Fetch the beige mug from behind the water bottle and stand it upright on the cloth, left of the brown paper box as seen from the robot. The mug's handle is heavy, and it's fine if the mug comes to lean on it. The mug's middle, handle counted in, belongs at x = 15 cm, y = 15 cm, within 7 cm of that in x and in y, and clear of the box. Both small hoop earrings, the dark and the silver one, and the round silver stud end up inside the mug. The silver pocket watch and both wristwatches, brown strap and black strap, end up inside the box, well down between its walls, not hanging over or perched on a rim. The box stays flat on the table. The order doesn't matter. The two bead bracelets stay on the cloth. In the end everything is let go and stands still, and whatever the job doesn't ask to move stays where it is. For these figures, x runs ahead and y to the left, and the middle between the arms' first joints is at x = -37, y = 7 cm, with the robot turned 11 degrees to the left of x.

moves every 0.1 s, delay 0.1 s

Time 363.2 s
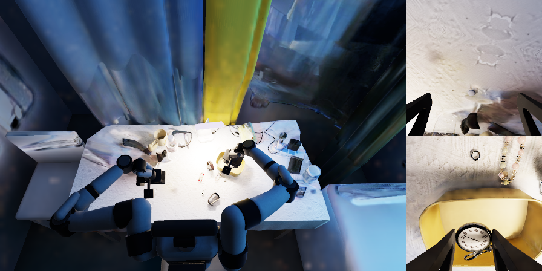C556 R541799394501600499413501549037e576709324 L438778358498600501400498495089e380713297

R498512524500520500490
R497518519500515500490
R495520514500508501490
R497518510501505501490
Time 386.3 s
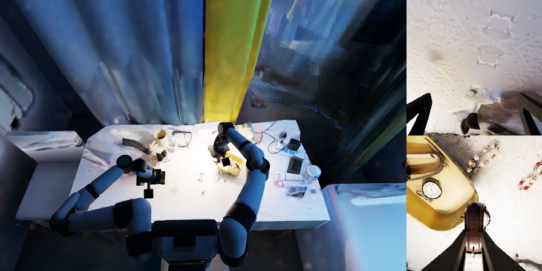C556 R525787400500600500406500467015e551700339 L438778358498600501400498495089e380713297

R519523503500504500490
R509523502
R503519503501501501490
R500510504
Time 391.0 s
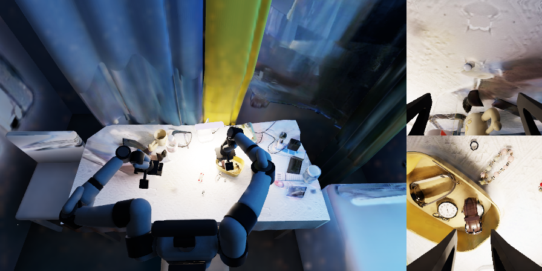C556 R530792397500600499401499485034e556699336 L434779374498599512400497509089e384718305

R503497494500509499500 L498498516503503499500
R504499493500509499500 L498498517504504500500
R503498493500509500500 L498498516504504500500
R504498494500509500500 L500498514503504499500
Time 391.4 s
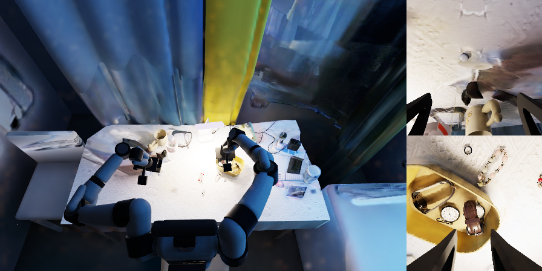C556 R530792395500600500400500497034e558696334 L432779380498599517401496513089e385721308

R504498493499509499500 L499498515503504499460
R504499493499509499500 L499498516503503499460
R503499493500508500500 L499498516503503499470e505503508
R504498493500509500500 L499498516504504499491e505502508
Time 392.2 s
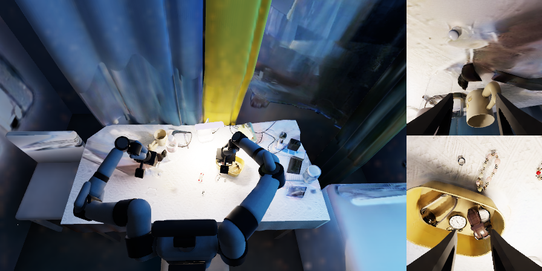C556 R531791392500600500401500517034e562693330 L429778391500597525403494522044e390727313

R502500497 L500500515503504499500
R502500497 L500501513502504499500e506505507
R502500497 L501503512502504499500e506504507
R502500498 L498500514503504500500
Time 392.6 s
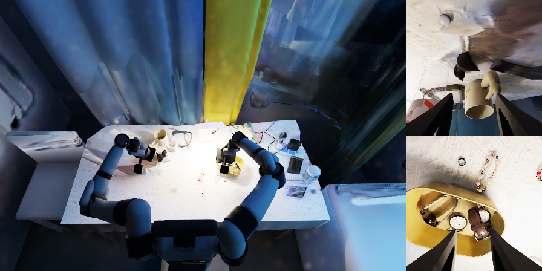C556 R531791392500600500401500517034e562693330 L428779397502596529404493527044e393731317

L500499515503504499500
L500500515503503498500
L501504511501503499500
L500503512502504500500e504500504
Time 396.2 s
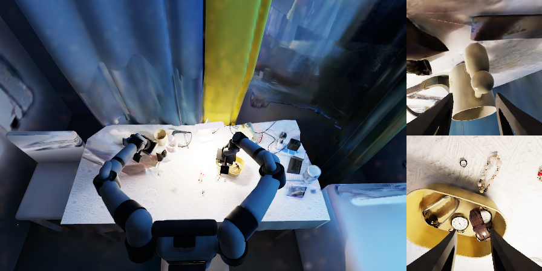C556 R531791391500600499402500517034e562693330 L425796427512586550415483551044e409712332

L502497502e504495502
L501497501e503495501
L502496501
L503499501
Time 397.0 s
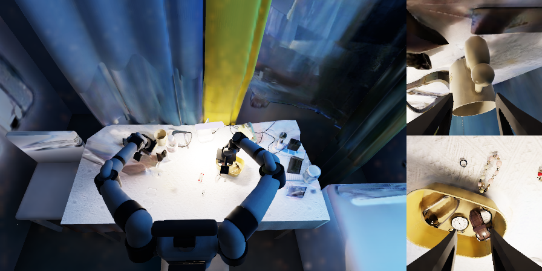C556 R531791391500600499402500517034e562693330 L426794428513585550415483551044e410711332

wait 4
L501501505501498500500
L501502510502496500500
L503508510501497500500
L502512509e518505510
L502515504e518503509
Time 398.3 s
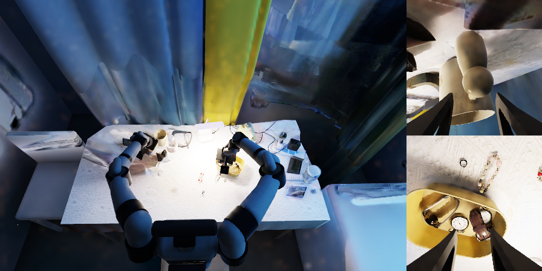C556 R531791391500600499402500517034e562693330 L427799434511584553414482547044e419714338

L502511501e518503507
L502509503e521502507
L504506502
L506500504501501499460
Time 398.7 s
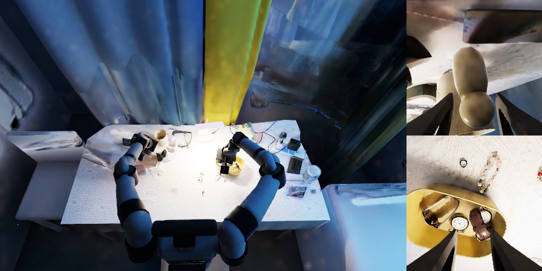C556 R531791391500600499402500517034e562693330 L426803434511585551413483547044e424716340

L503501501500500500460
L498497499500499500470
L498493498500500500488
L499488498500500500488e498488498
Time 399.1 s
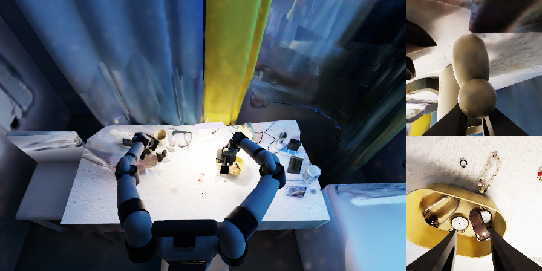C556 R531791391500600499402500517034e562693330 L429802435513585552414484548013e425716340

L495482501501499501488e497485497
L496478505
L497483506
L496492503
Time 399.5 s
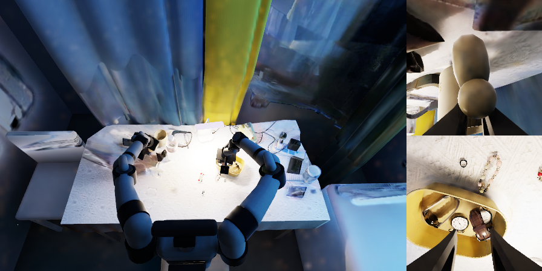C556 R531791391500600499402500517034e562693330 L429799433513585550414485549013e424712339

L496498501
L497498501
L497497502
L497497502
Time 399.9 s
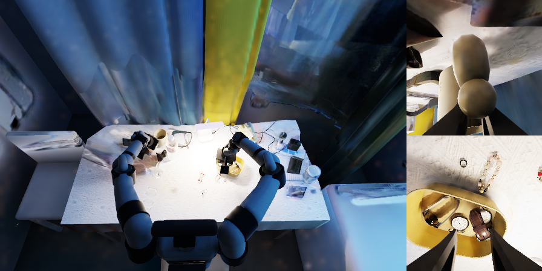C556 R531791391500600499402500517034e562693330 L428798433513585551414484549013e423711339

L497497502
L498498502
L499498501
L500498501
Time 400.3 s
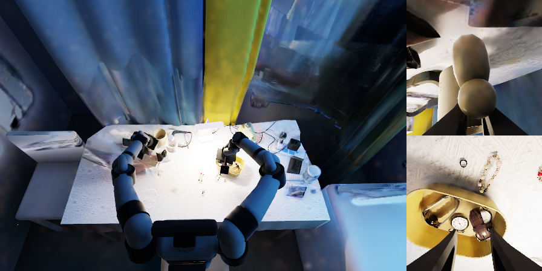C556 R531791391500600499402500517034e562693330 L428798433512585551414484548013e423711339

hold
hold
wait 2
L500496496
L499493491500499500490
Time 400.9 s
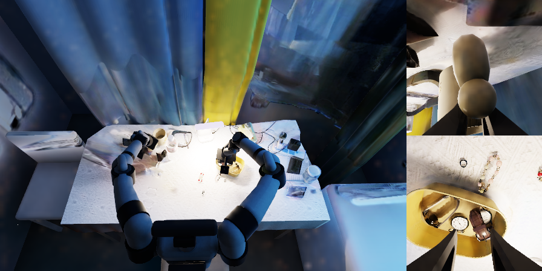C556 R531791391500600499402500517034e562693330 L428797433512585551414484548013e422711338

L496490489500498501490
L492492488
L491493487500497501490
L493493487
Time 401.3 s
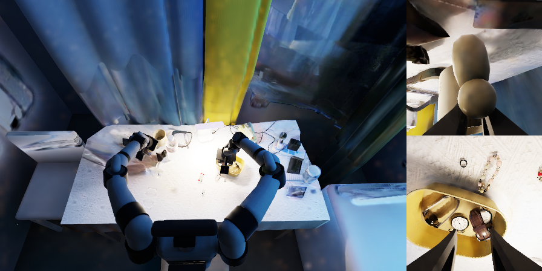C556 R531791391500600499402500517034e562693330 L428794429511585551413484546013e417706335

L494493487
L494494489500498501490
L495496488e485495489
L496499486500498500490e484496488
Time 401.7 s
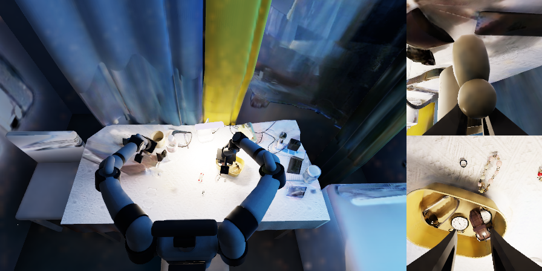C556 R531791391500600499402500517034e562693330 L427792424510585552412483544013e412702331

L495501485
L492503483500497500490
L495500485
L497499487
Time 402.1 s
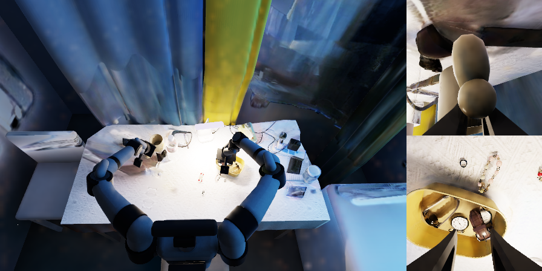C556 R531791391500600499402500517034e562693330 L426792418509585551411484542013e407700327

L497498488501498500490
L496500486
L495500485500498501490
L495500486
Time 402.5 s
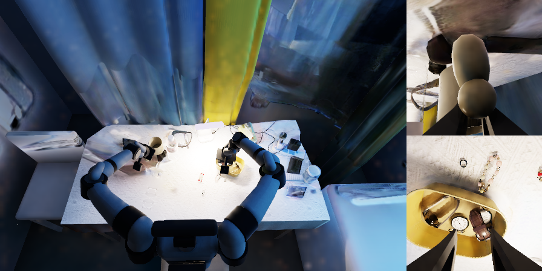C556 R531791391500600499402500517034e562693330 L425792412507585552410484540013e403697323

L497499487501498500490
L497500486
L497500485500498500490
L496500485
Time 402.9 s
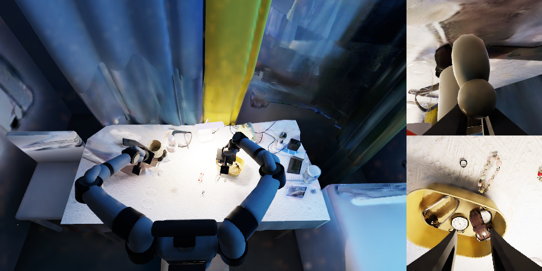C556 R531791391500600499402500517034e562693330 L424792407506585552409483538013e401695319

L497499487500498500490
L499500487501498500490
L500501486501498500490
L501501484500498500490
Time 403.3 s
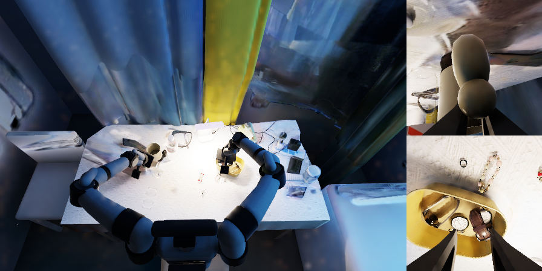C556 R531791391500600499402500517034e562693330 L424791401505585552408483536013e399693316

L500500485500497500490
L500499487
L503500488
L505501487500498500490
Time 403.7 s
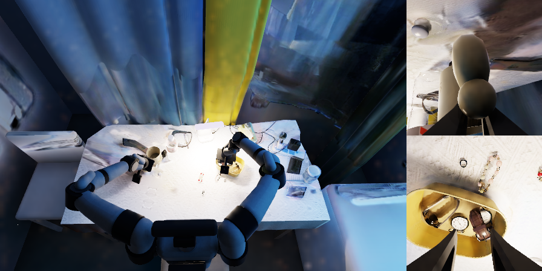C556 R531791391500600499402500517034e562693330 L425791396503585552407483533013e397691312

L507501486
L507501486500498500490
L505501488
L507501490501498500490
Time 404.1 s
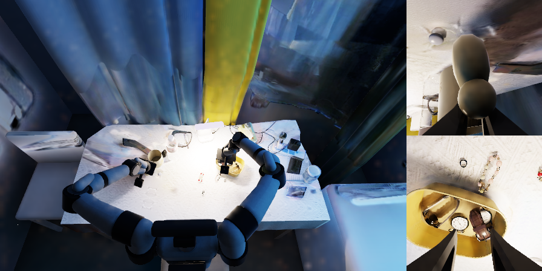C556 R531791391500600499402500517034e562693330 L428792390502585552407483532013e396690310

L509501491e495503495
L511501490500498499490
L511503489
L509504489499498500490
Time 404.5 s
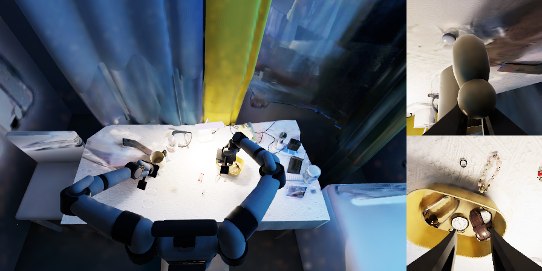C556 R531791391500600499402500517034e562693330 L432791387501585553406483529013e395690308

L511504491
L513503493500498500490
L515503493
L517504492500499499490
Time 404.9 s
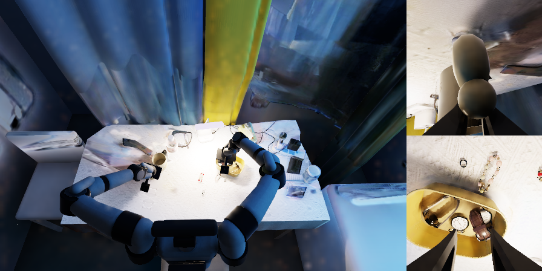C556 R531791391500600499402500517034e562693330 L435791385498585553405482526013e395690308

L516504493499499499490
L515504494
L516504494500499500490
L518504494500498499490
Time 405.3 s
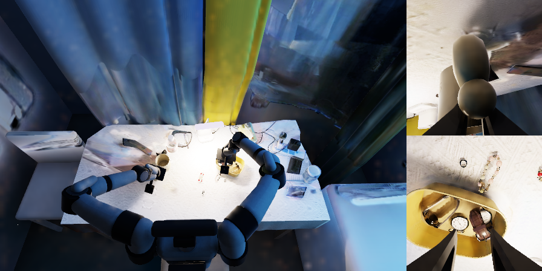C556 R531791391500600499402500517034e562693330 L440792383498585553405482524013e396691310

L519504494
L517504495499499500490
L517503496
L518502496500499499490
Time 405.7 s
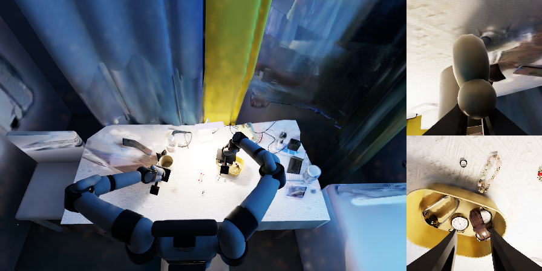C556 R531791391500600499402500517034e562693330 L446792382496585553404482522013e397692312

L519502496
L518503496500498499490
L517502496
L518503495
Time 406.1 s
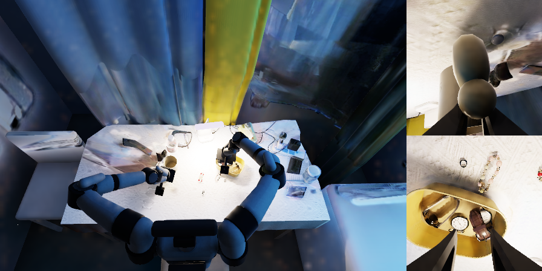C556 R531791391500600499402500517034e562693330 L452792381495585553404482520013e398693315

L518502497500499499490
L519502497
L519502496500499499490e502512508
L517503496499498499490e502512507
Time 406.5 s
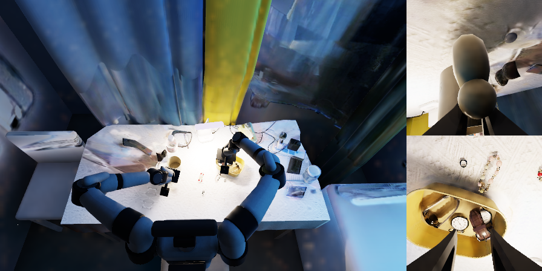C556 R531791391500600499402500517034e562693330 L458792380494584553403482518013e399695317

L517504497
L517505496
L518502500500499499490
L518502501501498499490
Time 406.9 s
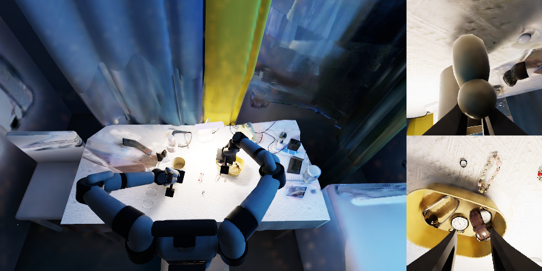C556 R531791391500600499402500517034e562693330 L464793379493585552403482517013e401699320

L516503500
L515504502499499500490
L515503505
L517502506500499500490
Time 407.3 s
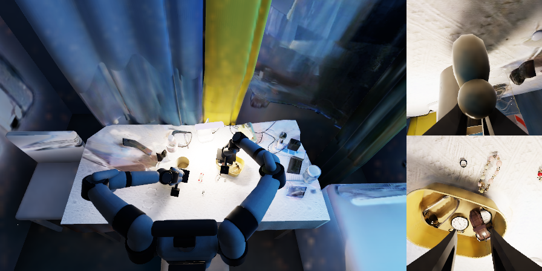C556 R531791391500600499402500517034e562693330 L469793380492585552403482514013e404701324

L517504503
L515505503500499499490
L513503506
L512503508
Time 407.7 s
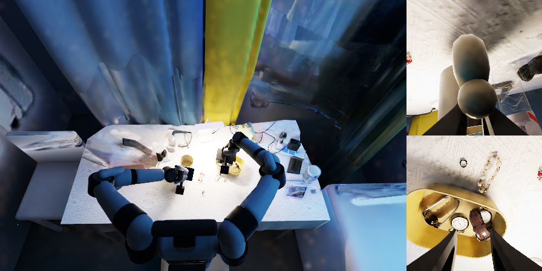C556 R531791391500600499402500517034e562693330 L475794383492585552402482513013e407704328

L512502511
L513503509
L512504507
L511504508
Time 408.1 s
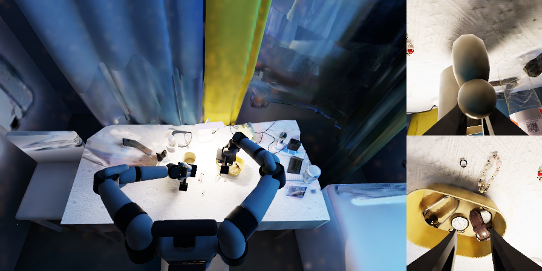C556 R531791391500600499402500517034e562693330 L479794388492584553402483512013e410706331

L509504511
L509503512
L510503511
L510504509e506511505
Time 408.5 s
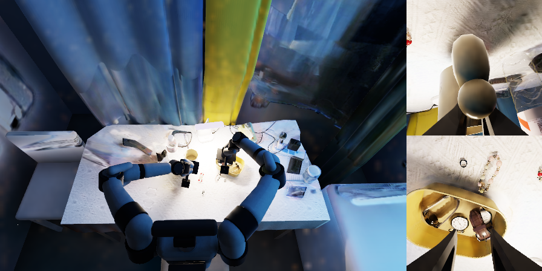C556 R531791391500600499402500517034e562693330 L481794393491584553402482512013e414708333

L509504509e506512505
L508505509
L506506509
L507504509
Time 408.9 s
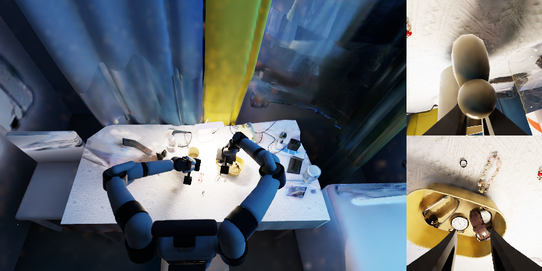C556 R531791391500600499402500517034e562693330 L483796397491585552402482512013e416711335

L508503508
L508504506
L507503506
L506503503
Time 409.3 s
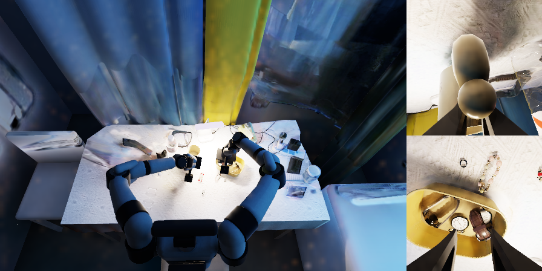C556 R531791391500600499402500517034e562693330 L484796400490585552402482511013e418712336

L505504502
L505506501
L505507502
L505507502
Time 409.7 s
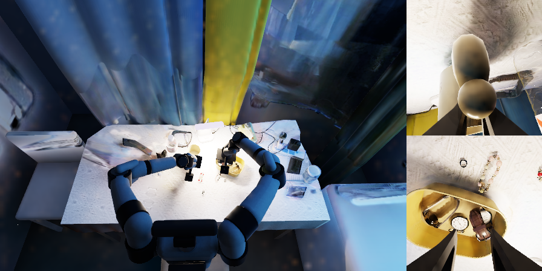C556 R531791391500600499402500517034e562693330 L484797402490585552402482511013e419713337

L506506502
L505505501
L505505501
L505506501
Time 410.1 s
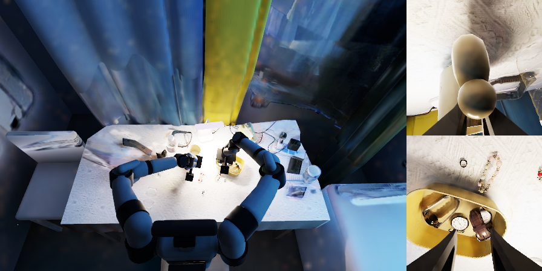C556 R531791391500600499402500517034e562693330 L485799403490585552402482511013e421714337

L505506502
L505506501
L506505501
L505506502
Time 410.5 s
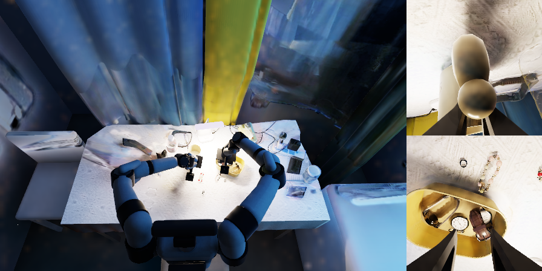C556 R531791391500600499402500517034e562693330 L485801404490585552402482511013e422715338

L505506502
L505505500
L505503499
L505502499
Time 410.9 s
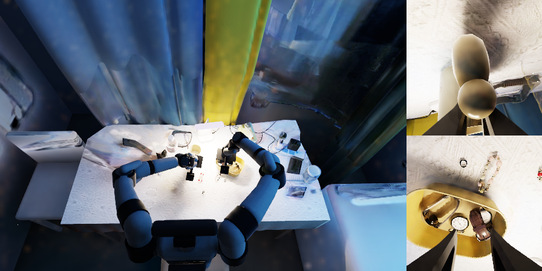C556 R531791391500600499402500517034e562693330 L486802404490585552402482511013e422716338

L503502499
L503501499
L504501499
L502501500
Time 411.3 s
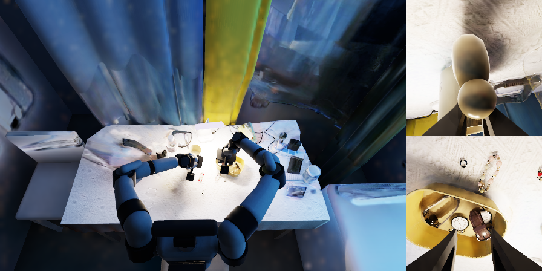C556 R531791391500600499402500517034e562693330 L486802404491585552402482512013e422716338

L502501500
hold
hold
hold
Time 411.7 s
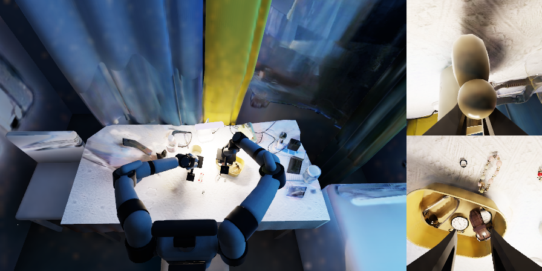C556 R531791391500600499402500517034e562693330 L487802404491585552402483512013e423717338

L500500500500500500533
L500500500500500500533
L500500499499500500527
L499503498499500501508
